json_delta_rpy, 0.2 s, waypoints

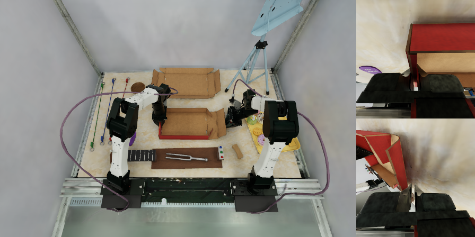R 319 -203 26, 8 65 -76, -3 -76 -65, 7. L 329 144 18, -6 -1 -100, -2 -100 1, 8. Camera -162 0 960, 50 4 -87, 1 -100 -4

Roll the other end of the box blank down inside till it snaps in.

{"right": {"position": {"x": 7.3, "y": 18.8, "z": -1.1}, "rotation": {"roll": 2.4, "pitch": -1.5, "yaw": -0.2}, "grip": 0.09}, "left": {"position": {"x": 0.2, "y": -0.1, "z": 0.1}, "rotation": {"roll": 0.0, "pitch": -0.1, "yaw": 0.0}, "grip": 0.00}}
